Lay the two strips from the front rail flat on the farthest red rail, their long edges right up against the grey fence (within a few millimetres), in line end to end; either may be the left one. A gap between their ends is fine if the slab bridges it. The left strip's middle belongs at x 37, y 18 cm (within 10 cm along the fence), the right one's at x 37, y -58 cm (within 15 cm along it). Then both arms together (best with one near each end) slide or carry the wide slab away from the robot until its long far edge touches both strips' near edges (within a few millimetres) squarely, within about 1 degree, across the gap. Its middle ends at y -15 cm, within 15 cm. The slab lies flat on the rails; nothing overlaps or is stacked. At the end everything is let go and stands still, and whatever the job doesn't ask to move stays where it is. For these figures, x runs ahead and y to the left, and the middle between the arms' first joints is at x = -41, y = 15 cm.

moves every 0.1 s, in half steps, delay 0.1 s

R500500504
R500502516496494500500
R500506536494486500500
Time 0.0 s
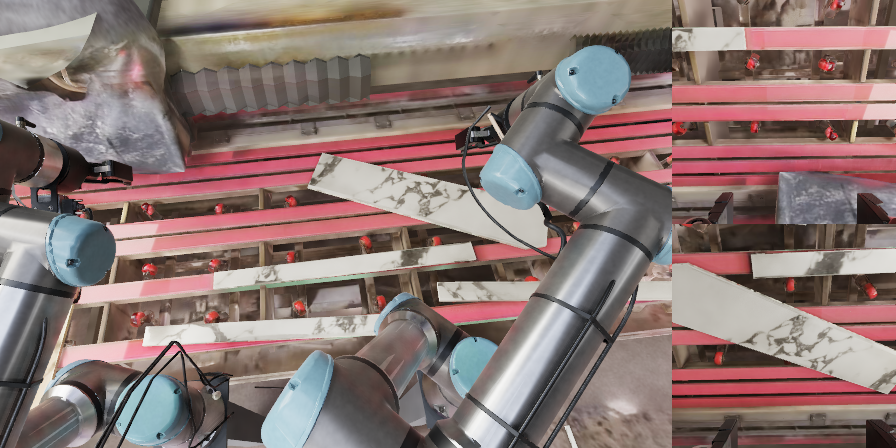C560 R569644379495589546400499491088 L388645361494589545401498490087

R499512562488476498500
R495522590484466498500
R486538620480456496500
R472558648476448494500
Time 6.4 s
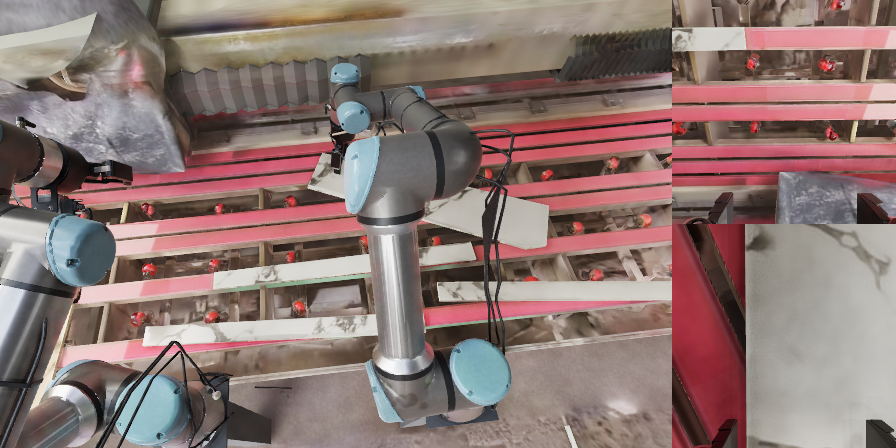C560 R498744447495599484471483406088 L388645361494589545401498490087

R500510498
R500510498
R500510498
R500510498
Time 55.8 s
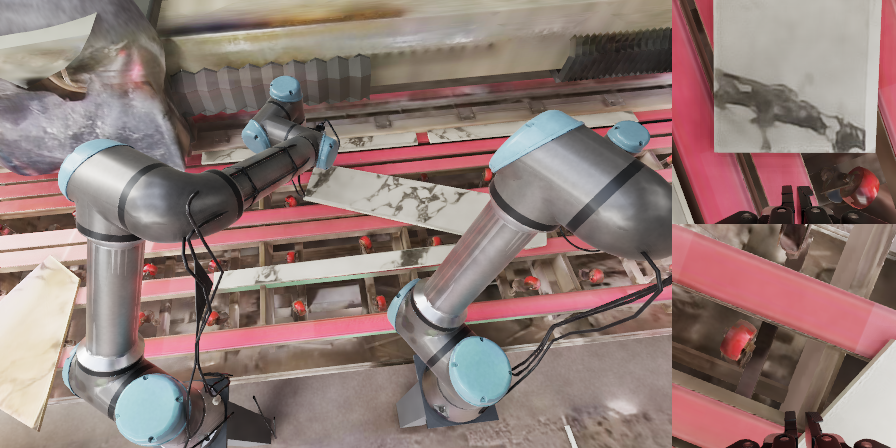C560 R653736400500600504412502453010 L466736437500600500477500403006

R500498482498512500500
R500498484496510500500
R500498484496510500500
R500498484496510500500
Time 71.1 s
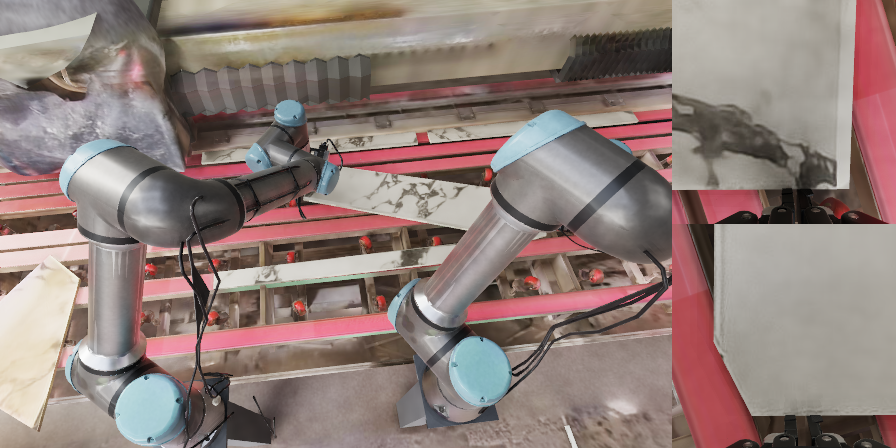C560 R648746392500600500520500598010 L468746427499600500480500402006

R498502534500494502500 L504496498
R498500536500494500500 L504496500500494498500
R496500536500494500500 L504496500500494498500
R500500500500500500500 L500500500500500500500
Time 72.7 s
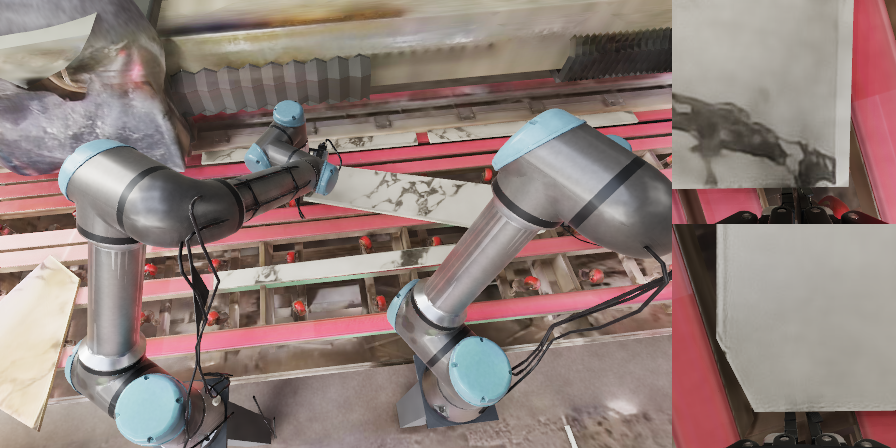C560 R649746395500600500518500598010 L467746427499600500482500402006

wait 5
R498500504 L502500500500498500500
R496500508500496500500 L504500500500496498500
R494500508 L506500500
R492498508 L508498500
R494498506 L506498500
R496498504 L506498500
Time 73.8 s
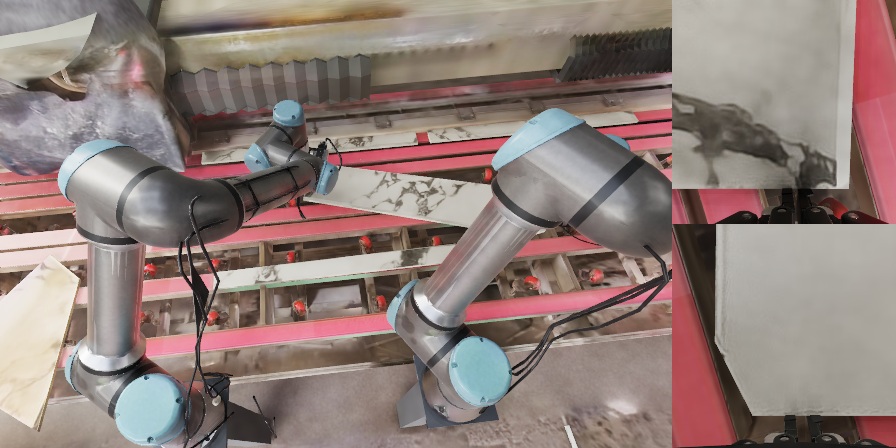C560 R649746396500600499517500599010 L468746427500600500483500401006

R498498506 L504498500
R498498508 L504498500
R500498514 L504498500500498500500
R500498520500498500500 L504498500
R500498524500496500500 L504498500
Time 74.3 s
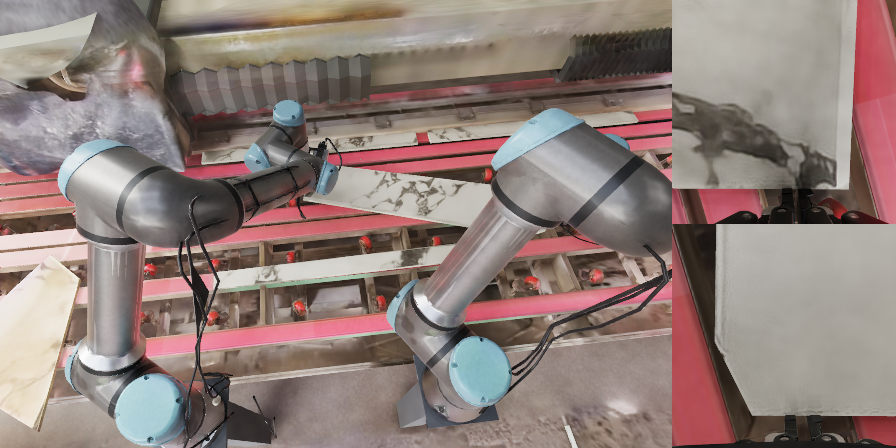C560 R649746396500600499517501599010 L468746427500600500484500401006

R500498526 L504498500500496500500
R500498528500496500500
R500498530502494502500 L502498500
R500500530 L502498500500496500500
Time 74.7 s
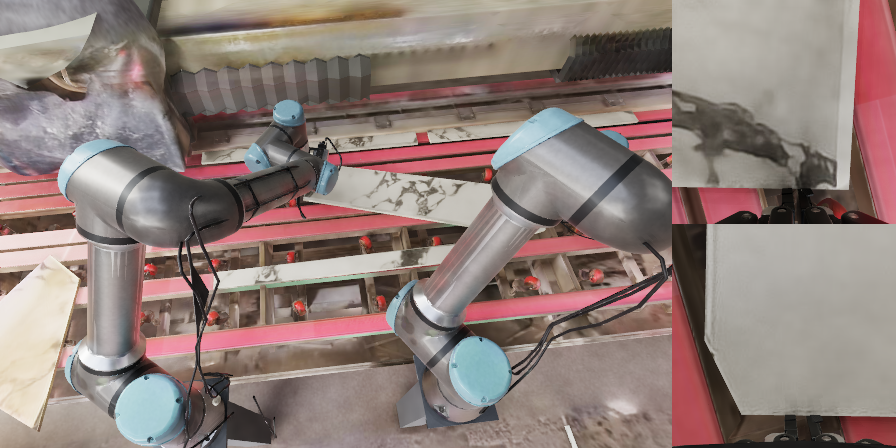C560 R649746399500600499516501599010 L468746427500600500485500401006

R500500530
R500500530500494500500 L502498500500496500500
R498498530
R498498530 L502498500500496500500
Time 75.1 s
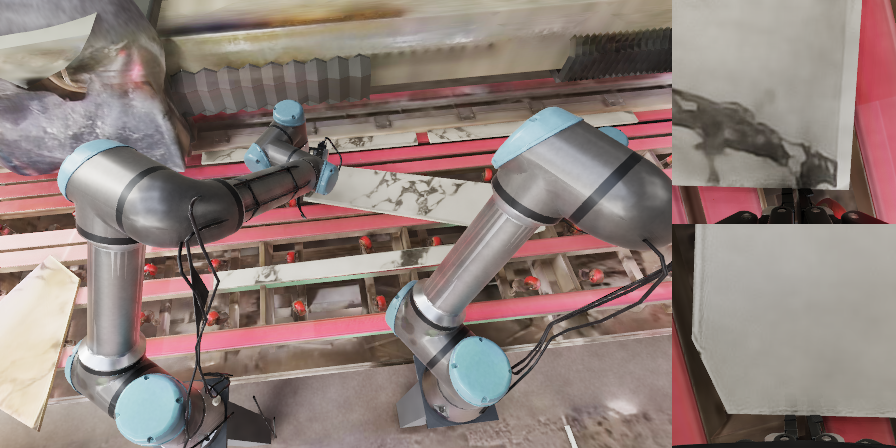C560 R650746402500600500514500599010 L468745427500600500487500401006

R498498532500494500500
R498498532 L502498500500496500500
R498498532 L502498500500496498500
R498498532502494502500 L502498500502494498500
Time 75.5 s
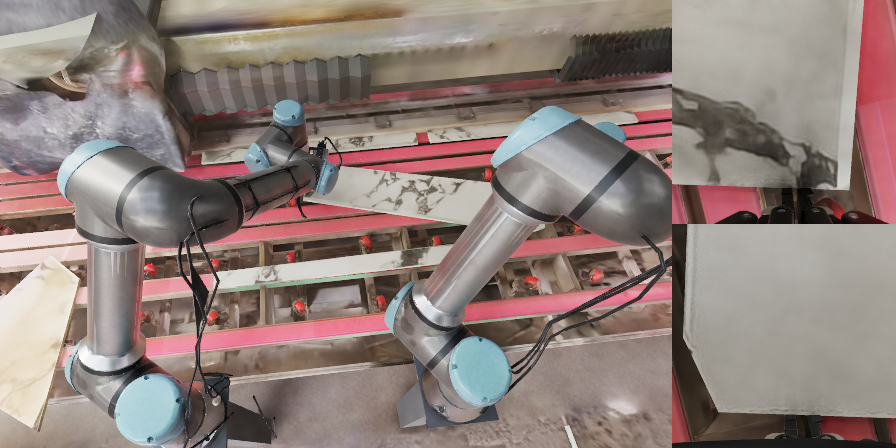C560 R650746405500600499512501599010 L467745427499600500489499401006

R498500532
R496500532
R496500532500494500500 L504500500500496500500
R496500530 L504500500
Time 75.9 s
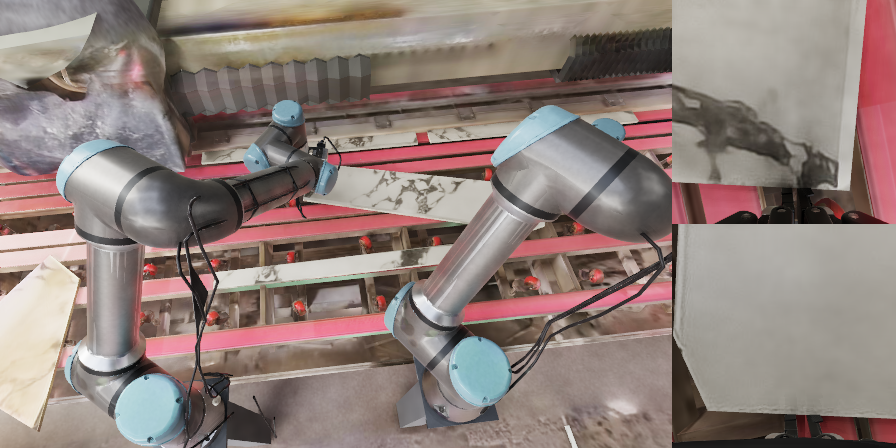C560 R650746408500600500510500599010 L467745427500600500491500400006

R496498530 L504500500500496500500
R496498530500494500500
R496498532 L504500500500496500500
R496498532 L504500500
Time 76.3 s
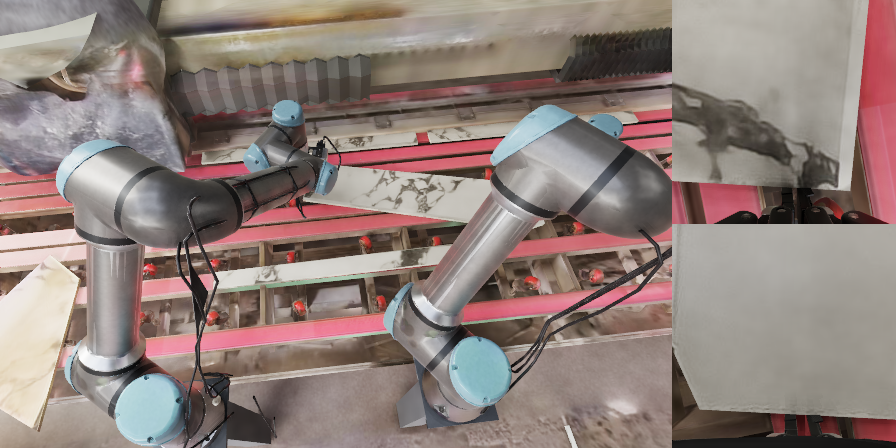C560 R651746411500600499509501600010 L467745427500600500492500400006

R496500532502494502500 L504500500500496498500
R496500532502494502500 L504500500
R496500532502494502500 L504500500500496498500
R494500532 L504500500
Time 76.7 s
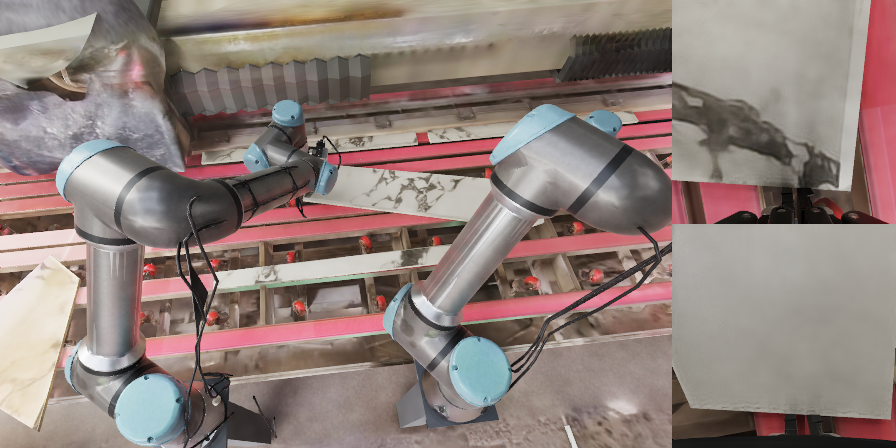C560 R651746415500600500507500600010 L467745427500600500494500400006

R494500530500494500500 L504500500500496500500
R494500526 L504500500
R494498524 L504500500
R494498522 L506500500500496500500
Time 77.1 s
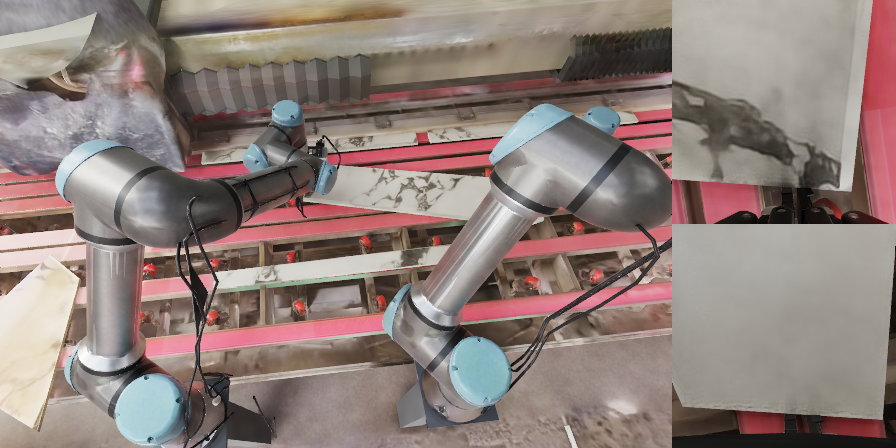C560 R651746418500600500505500600010 L467745427500600500496500400006

R494498522 L506498500
R494500518 L506498500
R494500516500496502500 L506498500
R494500516 L506498500
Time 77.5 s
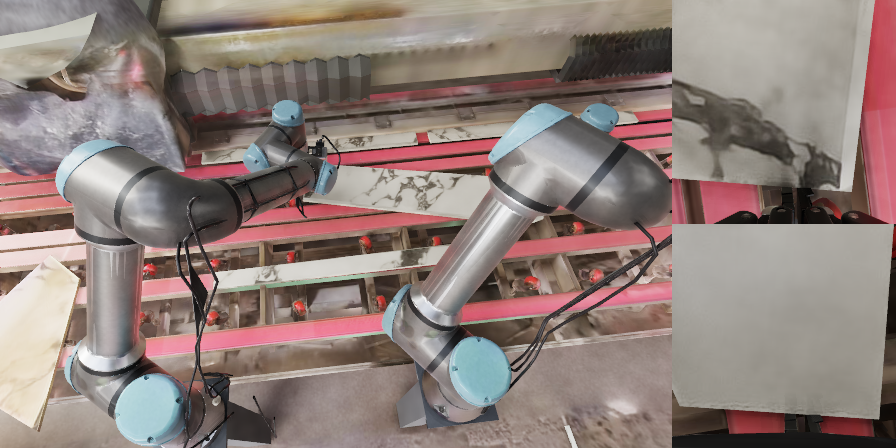C560 R651746420501600499504501600010 L467745427499600500497500400006

R494500516 L506498502
R494500516 L506498502
R494500516 L506498502500498498500
R494500514 L506498502
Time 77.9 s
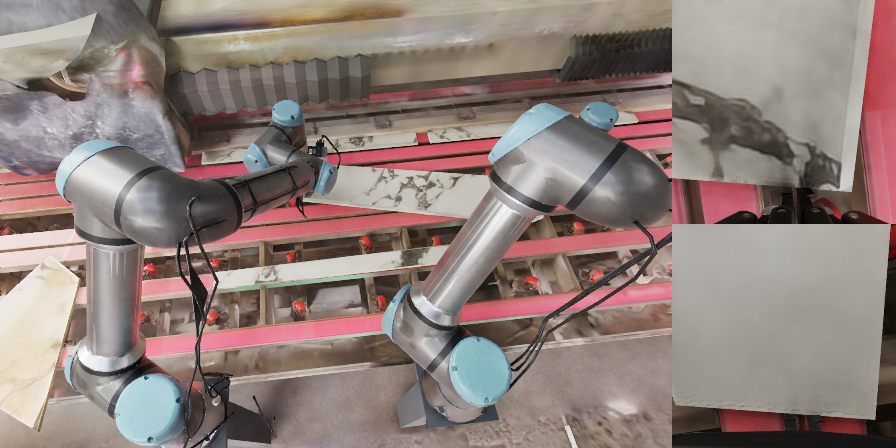C560 R651746421500600499503501600010 L467745427499600500498500400006

R494500514 L506498502
R494498512 L506498502
R492498514 L506500502
R492498514502498500500 L506500502
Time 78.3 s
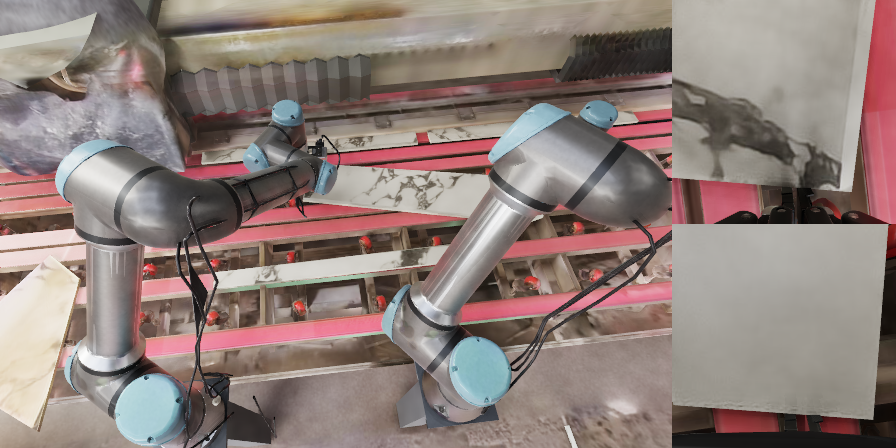C560 R651746422500600499503501600010 L467745427500600499499499400006

R492498514 L506500502
R494498512 L508498502
R492498512 L508498502
R492498512500496502500 L508498502502498500500
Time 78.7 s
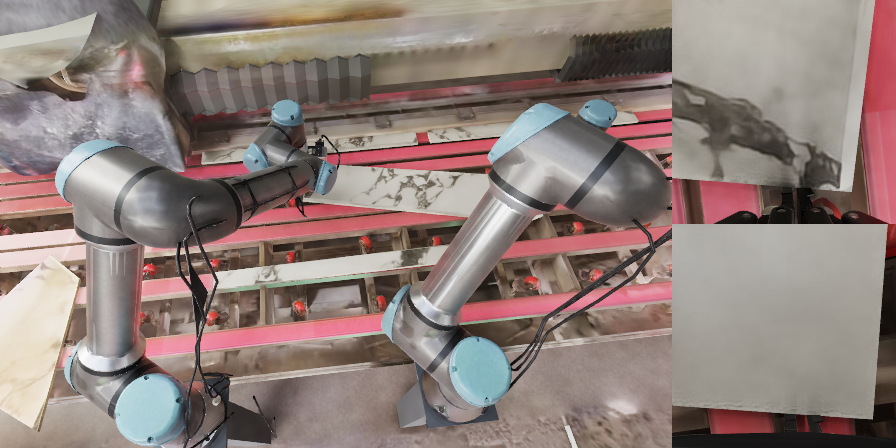C560 R651746423500600500503500600010 L467745427500600499499499400006

R492498512 L508498502
R490498512 L508498502
R490500510 L508498502
R490500508 L508498500
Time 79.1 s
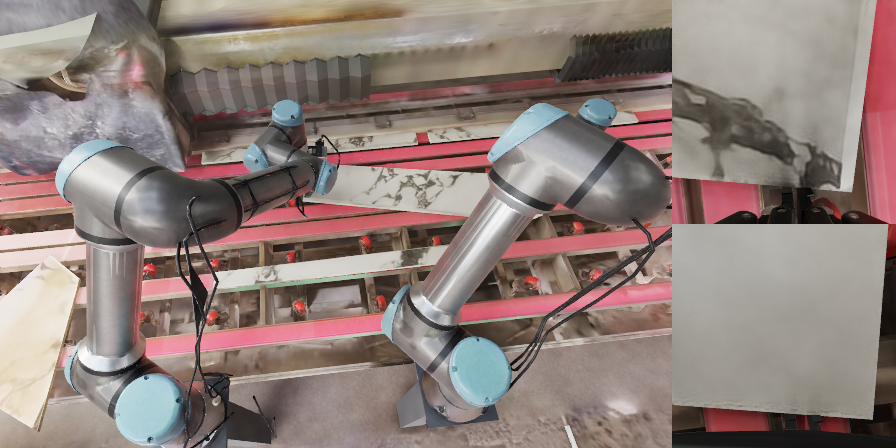C560 R651746424500600499502501600010 L467745427499600500500500400006

R492500506 L508498500
R492500506 L508498500
R492498506 L508498500
R492498506 L508498500
R492498504 L508498500
R492498504 L508498500
R492498504 L508498500
R492498504 L508498500
R492496508 L508498500
R492496510 L508498500
R492496516500496500500 L508498500500500498500
R492498524 L508498500500498498500
R492498528 L508498500
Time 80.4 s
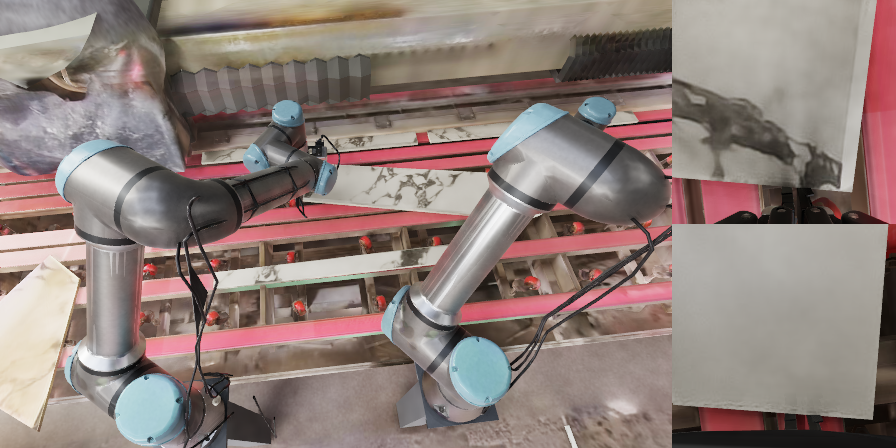C560 R651746425500600499501501600010 L466745427499600500500500400006

R492498530500494500500 L508498500500496498500
R492498530 L510498500
R492498530 L510498500500496498500
R492498532500494502500 L510498502
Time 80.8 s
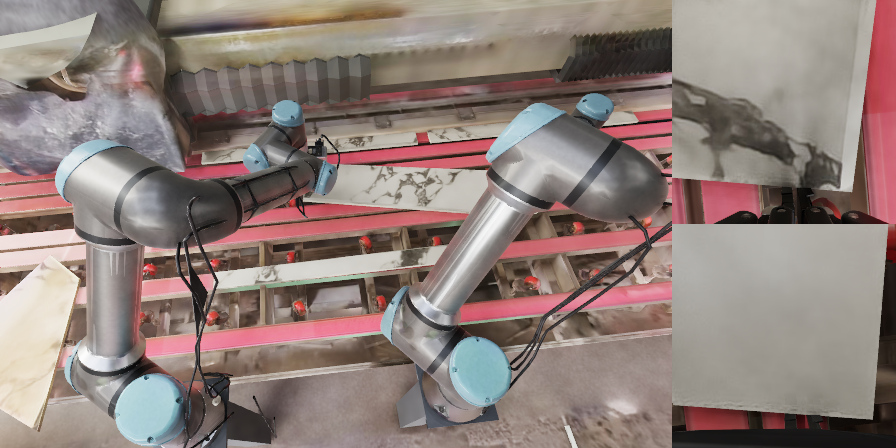C560 R651746428501600499500501600010 L466745427499600500501500400006

R492498532500494502500 L510498502500496498500
R492498532500494502500 L510498502
R492498532502494502500 L510498502500496498500
R492498532502494502500 L508498502
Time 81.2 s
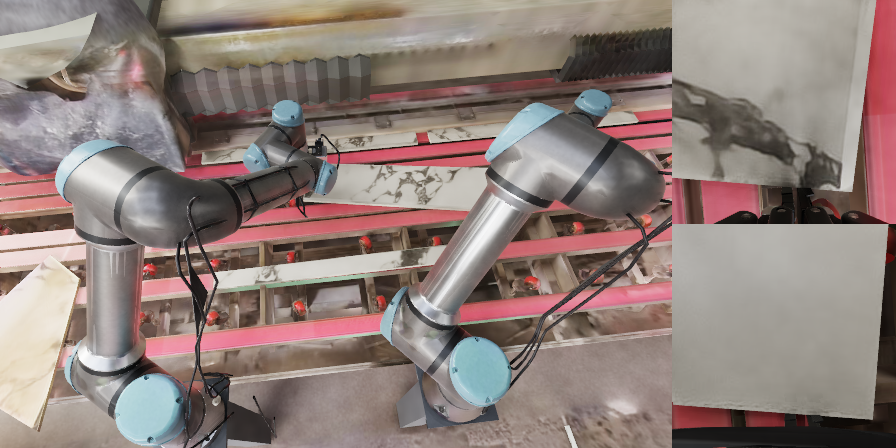C560 R651746431500600499498501600010 L467745427499600500503500400006

R492498534 L508498502500496498500
R490498532500494500500 L508498502
R490498532 L508498502502496498500
R490496526 L508498502
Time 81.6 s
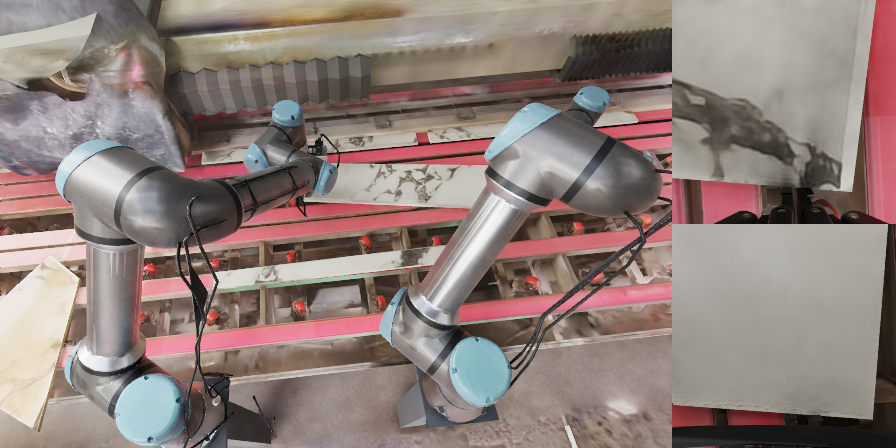C560 R651746435500600500496500600010 L467745427499600499505500400006

R492496524 L508498502
R492498522500496502500 L508498502502496498500
R490498522 L508498502
R492498518 L508498502
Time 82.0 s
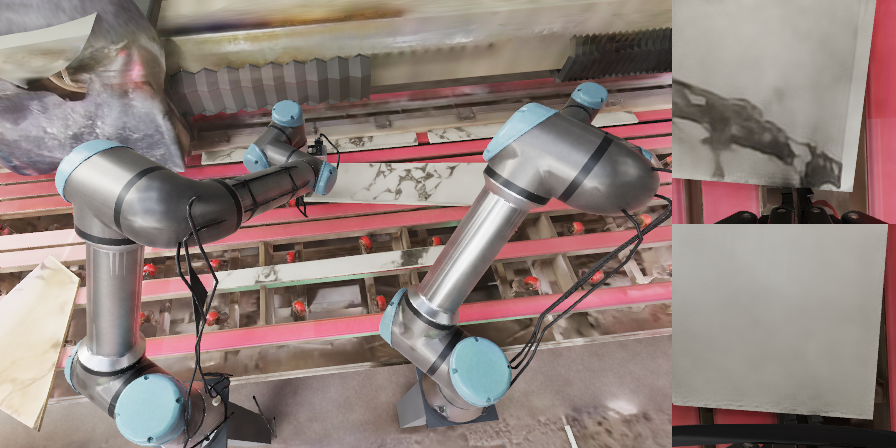C560 R651745437501600499495501600010 L467745427499600500506500400006

R492498518 L508498500
R490496516 L508498500
R490496516500496500500 L508498500
R490496516 L508498500
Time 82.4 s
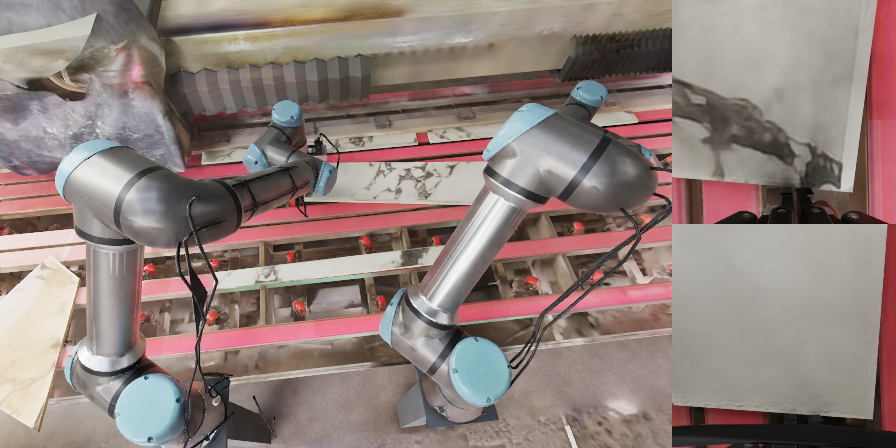C560 R651745439500600499494501600010 L467745427500600500508500400006

R492498514 L508498502500498498500
R492498514 L508498502
R492498512 L508496502
R492498512 L508498502
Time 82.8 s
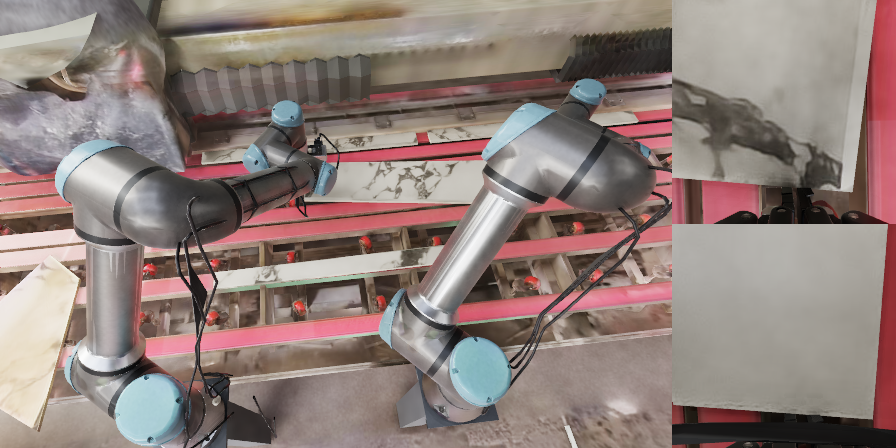C560 R651745440501600499493501600010 L467745427499600500508500400006

R492498512500496502500 L508498502
R492498512 L508498502
R492498512 L508498502
R492498512 L508498502
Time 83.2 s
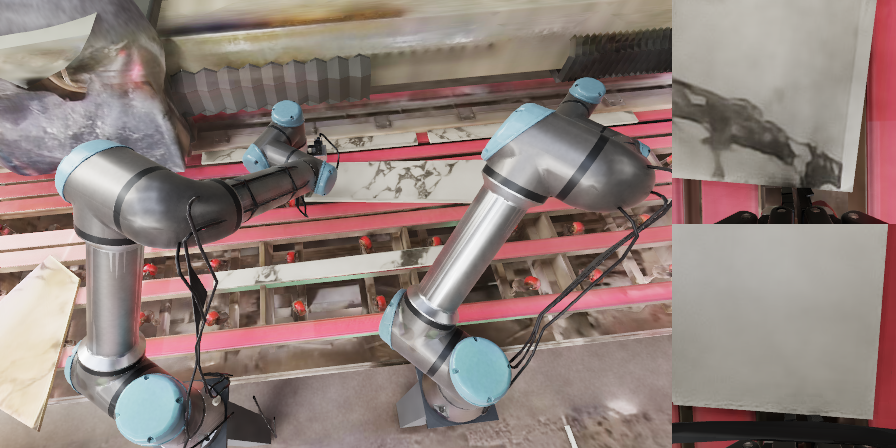C560 R651745441501600499492501600010 L467745427500600500509500400006

R490498512 L508498502
R490498512 L508498502500498500500
R490498512 L508496502
R490498512 L508498502
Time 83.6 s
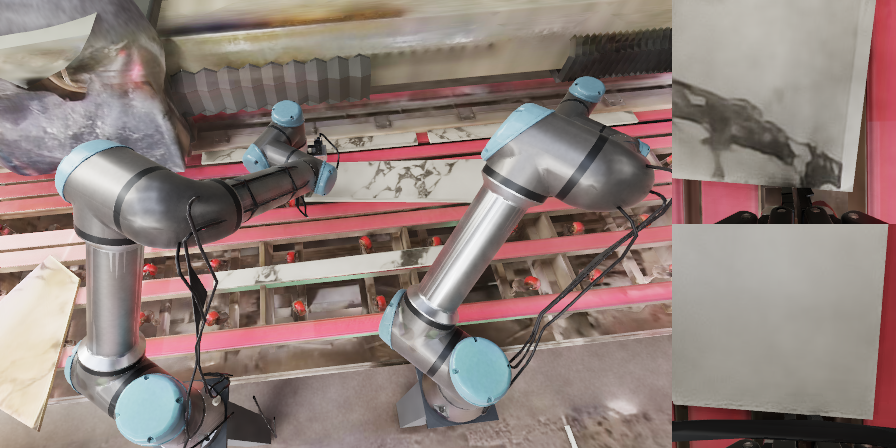C560 R650745442500600499492501600010 L467745427500600500509500400006

R490498512 L508498502
R490498510 L510498502
R492498508 L510498502
R492498506 L510498502
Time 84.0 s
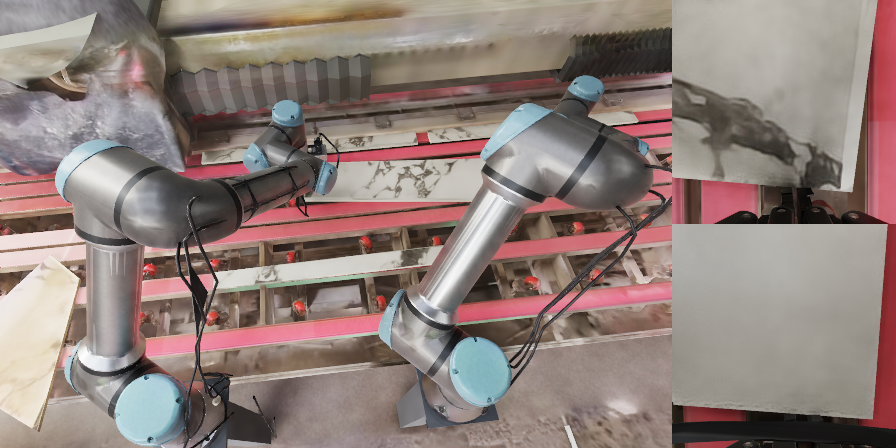C560 R650745443500600499492501600010 L466745426499600499510500401006

R492498506 L510498502
R492498504 L510498502
R492498504 L510498502
R492498504 L510498502
R492498504 L510498502
R492498504 L510496502
R492496504 L510496502
R492496508 L510496504
R492496510502498500500 L510496504
R492496518 L510496508
R492498524502496500500 L510496508502498498500
R490498528 L508496510
R488498532 L508496512
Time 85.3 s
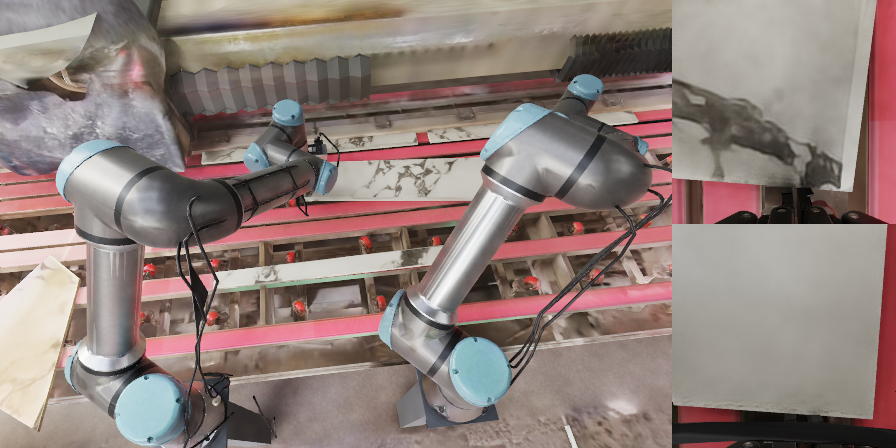C560 R650745444501600499491501600010 L467745427499600499510499401006

R488498532500496502500 L508496512
R488498532 L506496514502498498500
R488498532500496502500 L506496514
R488498532 L506496514500496498500
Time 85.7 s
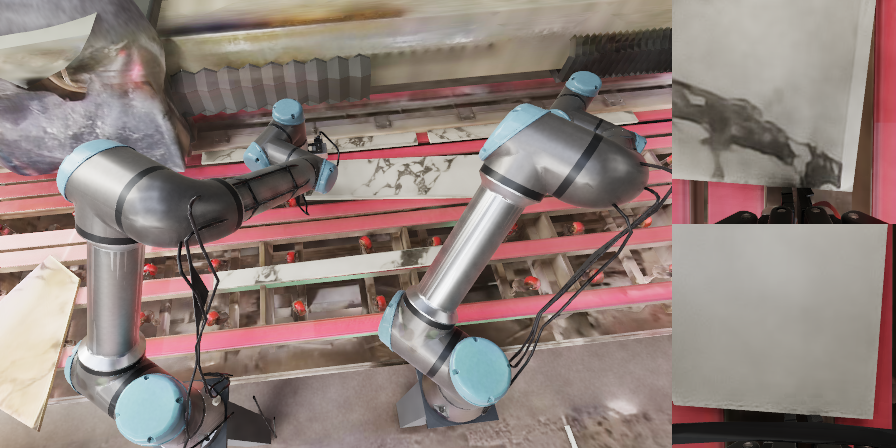C560 R650745448501600500490500599010 L467745428499600500511500401006

R488498534500494502500 L506496514
R488498534 L506498512
R488498534 L508498512
R488498534 L508498512500498498500
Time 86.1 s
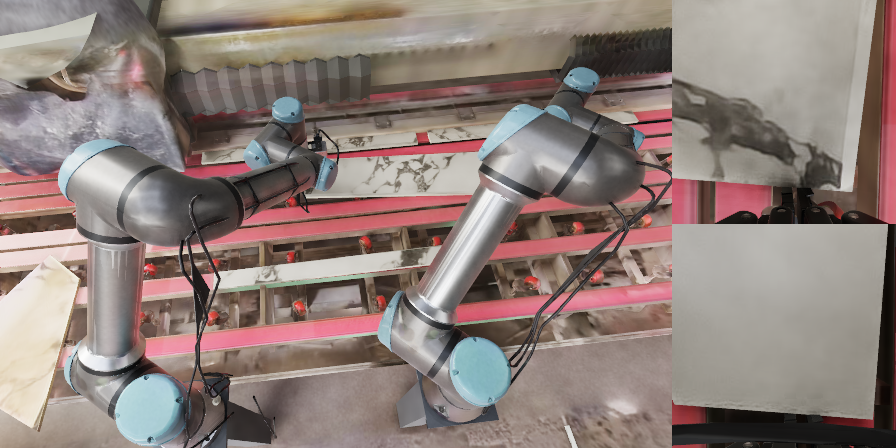C560 R650745451500600500489501599010 L466745429499600500513500401006

R486498534500496500500 L506498512
R486498534 L506498512502496498500
R486498532500496500500 L506498512
R488498532 L508498512
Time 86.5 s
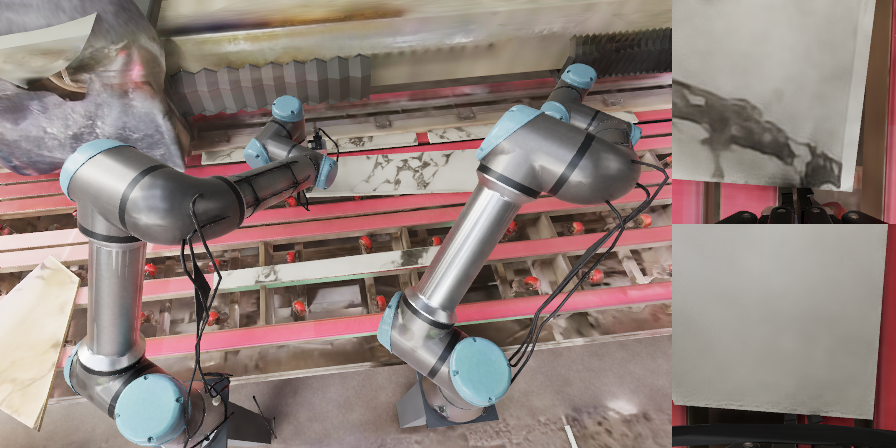C560 R649745455500600500487501599010 L466745430499600499514500401006

R488498532500496502500 L508496514
R488498532 L508496514502498498500
R488498532500494502500 L506496514
R486498532 L506496514500496498500
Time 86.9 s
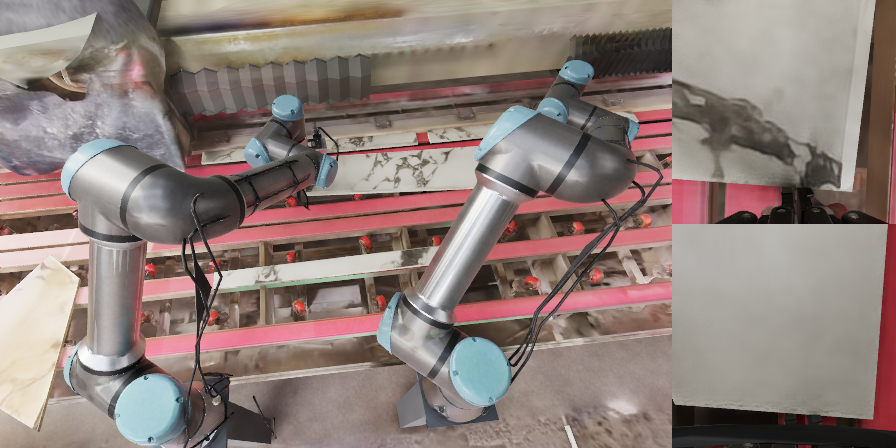C560 R649745458501600499486501599010 L466745431499600500515500401006

R486498532 L506498512
R486498532 L506498512
R488496526 L508498510
R488496526 L508498510
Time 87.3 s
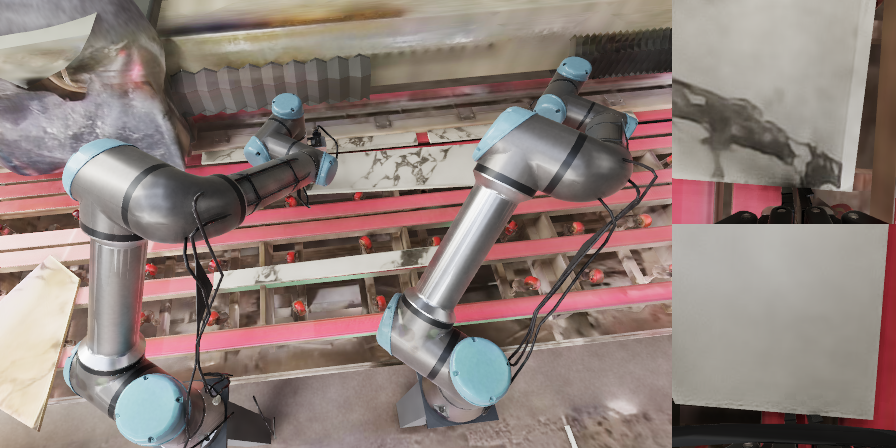C560 R648745461500600499484501599010 L466745432499600500517500401006

R488496524500496500500 L508498510
R488498522 L508498508502498498500
R488498522 L506498508
R488498520 L508496508
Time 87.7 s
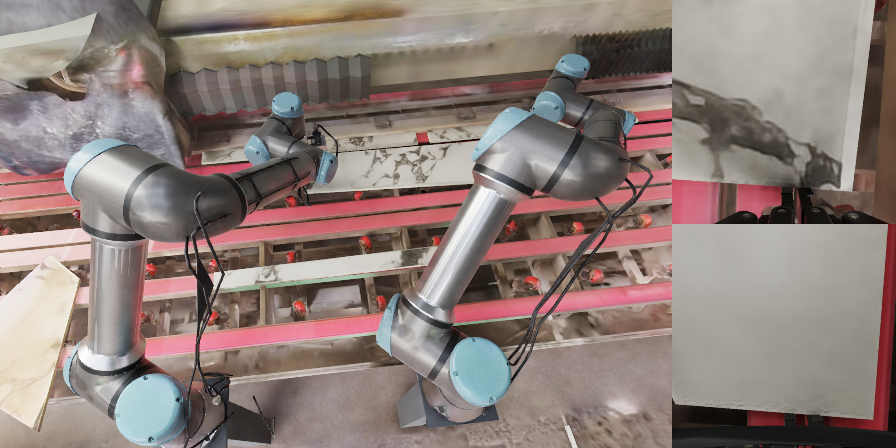C560 R648745464500600499484501599010 L466745433499600499517500401006

R488498520 L508496510
R488498518 L508496508
R488498516 L508496510500498498500
R488498516500498502500 L508496508
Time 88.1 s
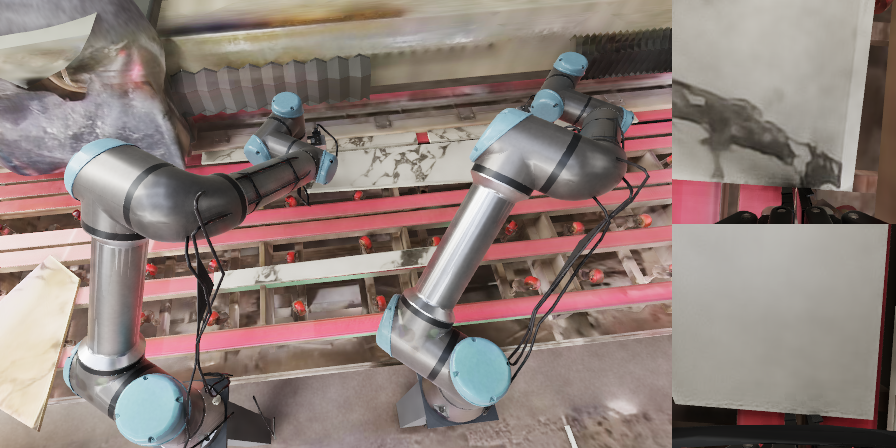C560 R648745466501600499483501599010 L466745434500600500518500402006

R488498514 L506498508
R488498512 L508498506
R488496512 L508498506
R488496512 L508498508
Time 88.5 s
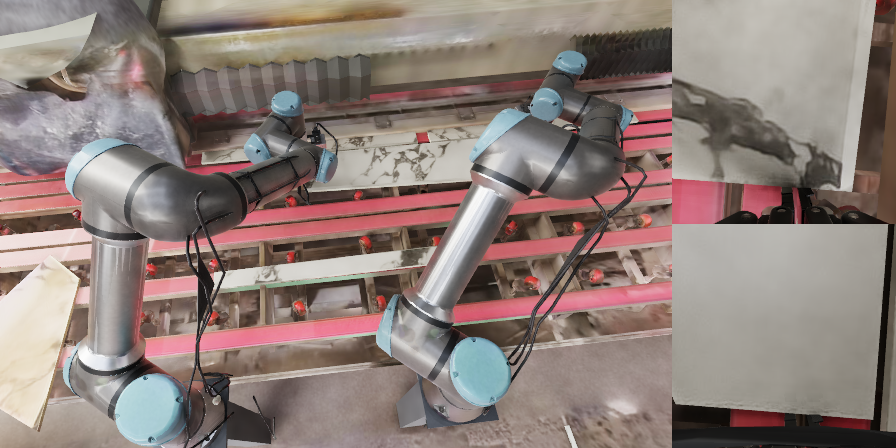C560 R647745467501600499483501599010 L466745434500600499519499402006

R488496512 L508498510
R488498512 L508496510
R490498512 L508496510
R490498512 L508496510
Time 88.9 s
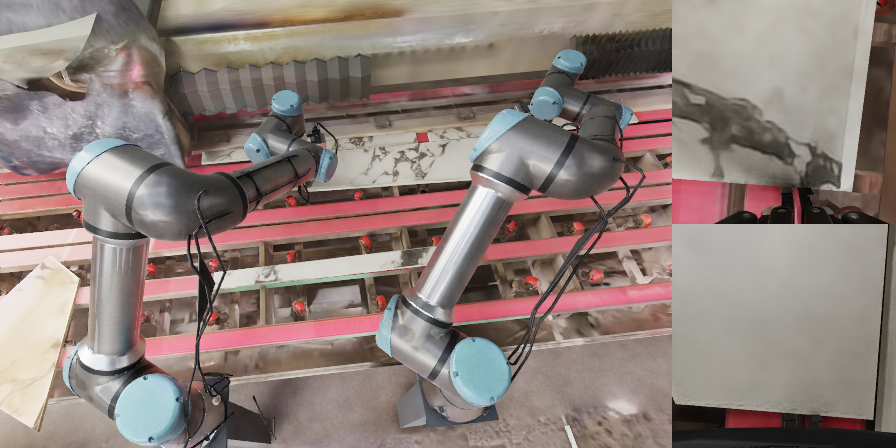C560 R647745468500600499483501598010 L466745435500600499519499402006

R488498512 L508498510
R488498512 L508498510
R488498510 L508498508
R488498510 L508498508
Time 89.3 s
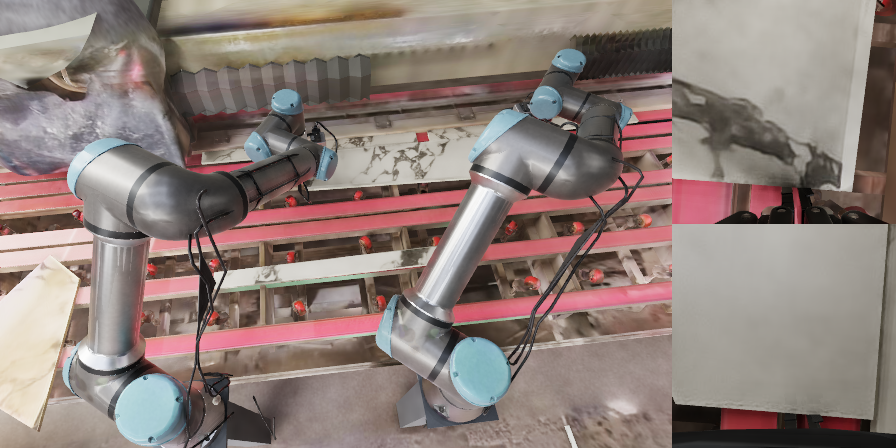C560 R647745469500600499483501598010 L466745436500600499519499402006

R488498510 L506496510
R488496512 L506496510
R488496510 L506496510
R488496510 L506496508
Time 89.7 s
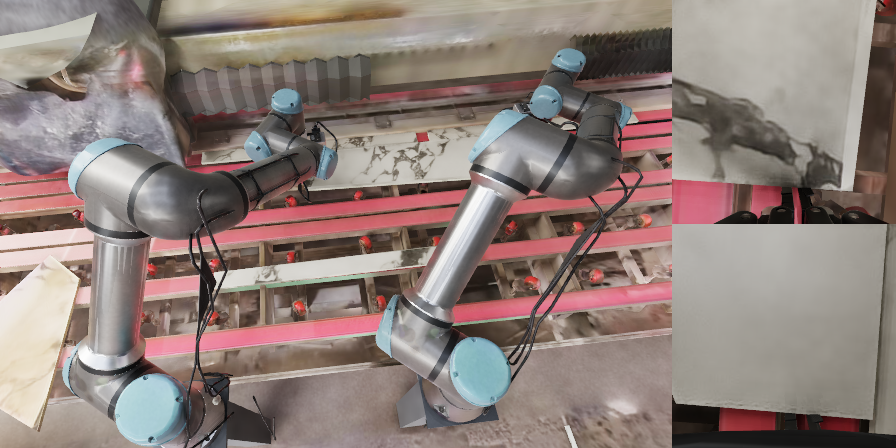C560 R647745469500600499483501598010 L466745436500600499519499402006

R488496508 L506496508
R488496508 L506496506
R488496508 L506498506
R488496508 L506498506
R488496508 L508498506
R488496508 L508498506
R488500508 L506498506
R488504508 L506500506
R490502508 L504500504
R494502508 L502500504
R500502506 L496500502
R504502504 L492500500
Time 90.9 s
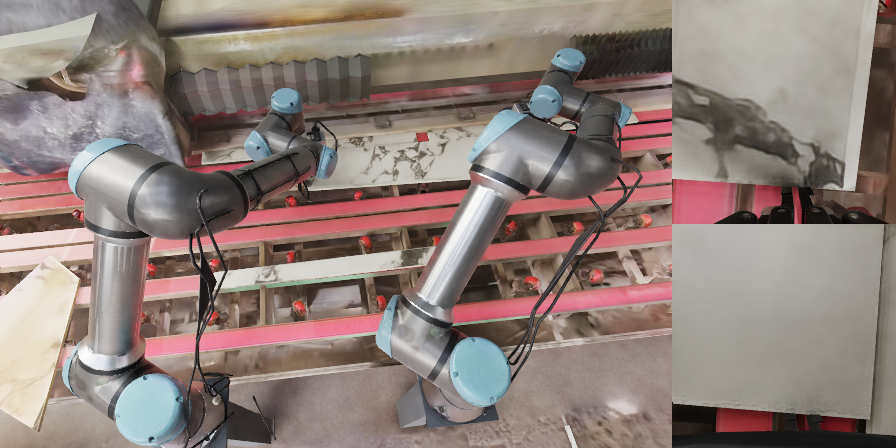C560 R647745469500600499483501598010 L466745436500600499519499402007

R510490502 L486490496
R516478500 L480482494
R520448498502498500535 L480454490500500502537
R520424494502498500535 L484430488500500502537
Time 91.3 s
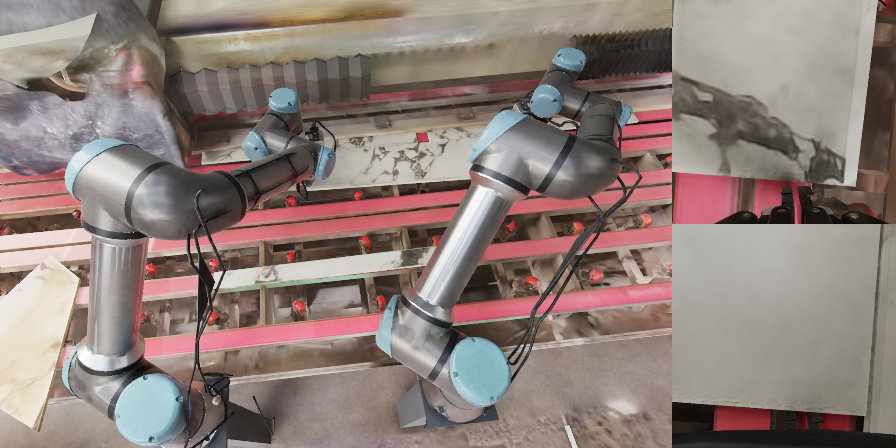C560 R647745470500600499482501598010 L465744437500600500519500402006

R514400490502498500540 L490408484500500502540
R510384486502500500540 L494394482500500500540
R508396486500500500540 L498404484500500500540
R506412488500500498540 L500420486500500500540
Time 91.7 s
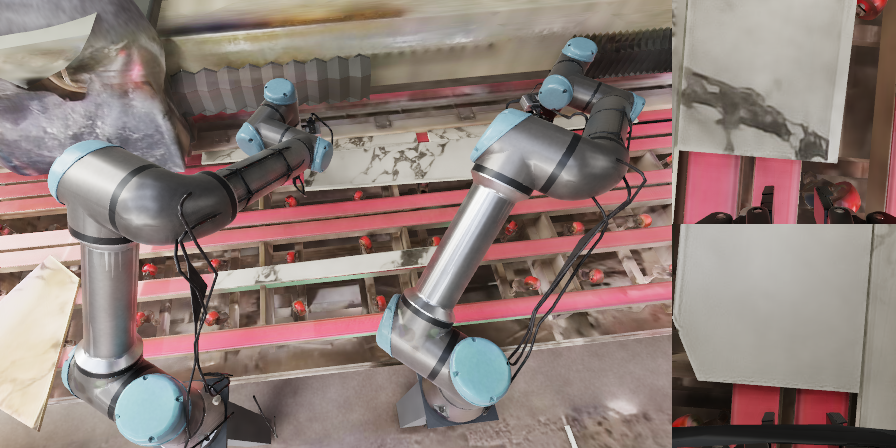C560 R649737469499600499481501598039 L463736435500600500519500402032

R504438492500500498540 L502446490500500500540
R504460494500500498538 L502466494500500500540
R502474496500500498528 L502482496500500500533
R502484498502500500513 L502490498500500500520
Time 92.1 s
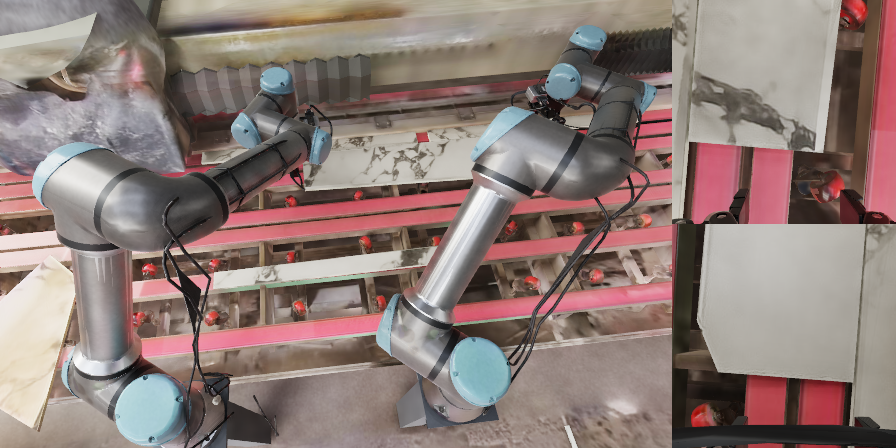C560 R650728467500600499482501598075 L463727433500600500519500402067

R502488500 L502496500500500500506
R502494500
hold
R498504502
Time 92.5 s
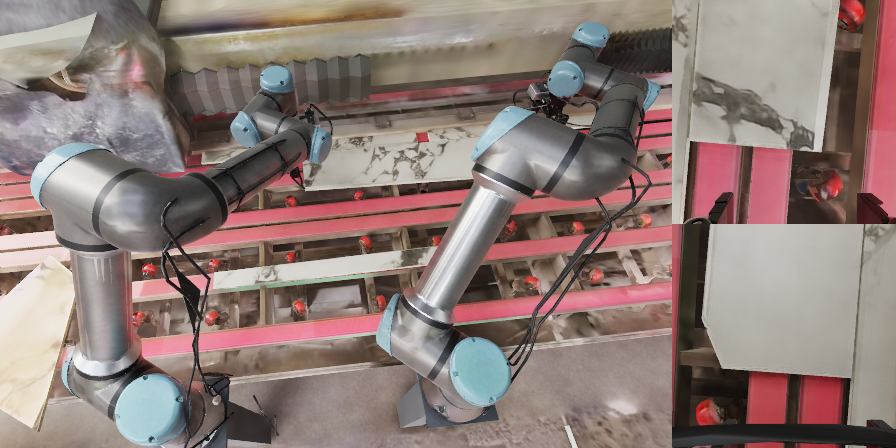C560 R650726467500600500482500598088 L463726433500600500519500402087

R498506502
R498506502
R500506500
R500504500
R500504500
R500504500
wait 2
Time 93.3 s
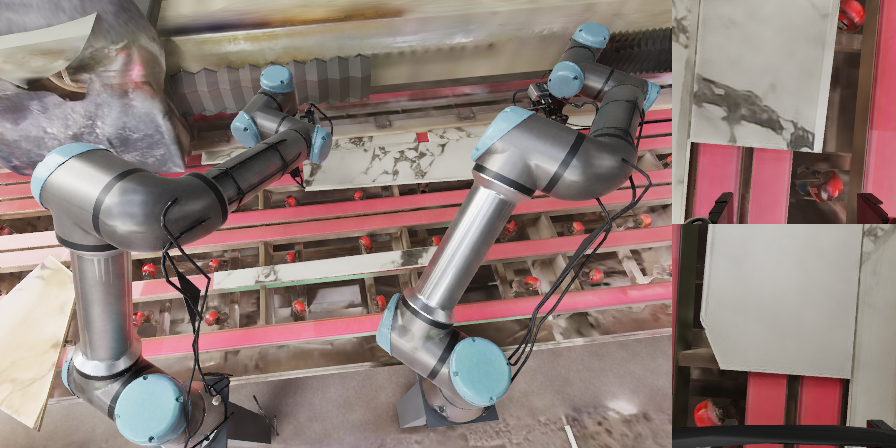C560 R650726467500600500482500598088 L463726433500600500519500402087

hold
hold
hold
hold
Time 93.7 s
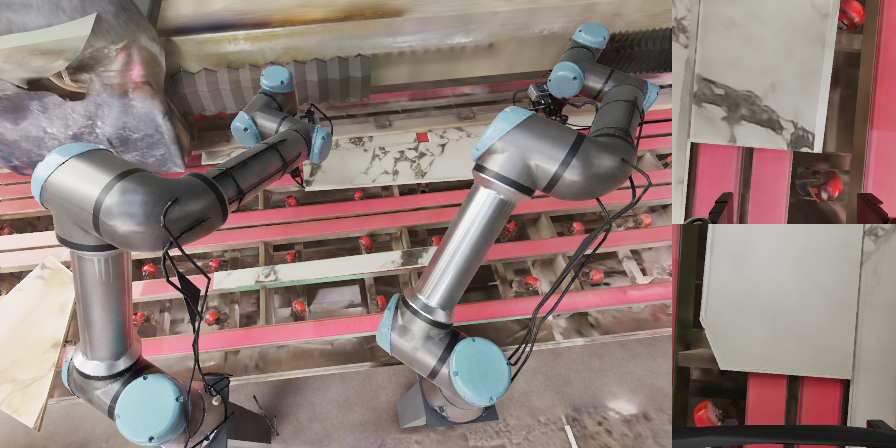C560 R650726467500600500482500598088 L463726433500600500519500402087

hold
hold
hold
hold
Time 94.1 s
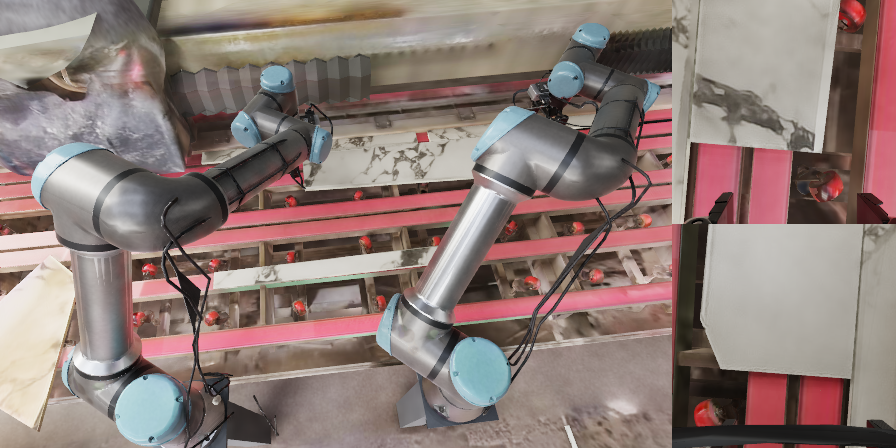C560 R650726467500600500482500598088 L463726433500600500519500402087

hold
hold
hold
hold
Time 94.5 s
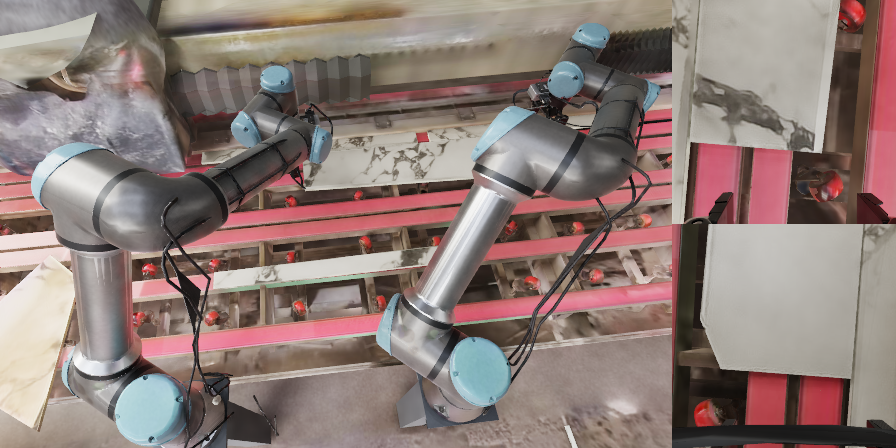C560 R650726467500600500482500598088 L463726433500600500519500402087

done
